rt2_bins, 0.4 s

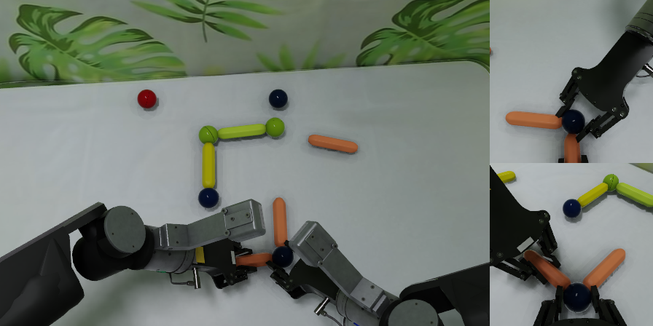R 315 -41 20, 60 51 -62, 64 -77 0, 35. L 318 18 18, 1 -65 -76, -100 -2 0, 22. Camera 115 49 830, 42 -6 -91, -14 -99 0

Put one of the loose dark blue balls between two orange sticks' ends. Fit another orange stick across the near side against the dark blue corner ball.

0 128 127 127 128 128 128 138 128 128 128 130 129 130 137
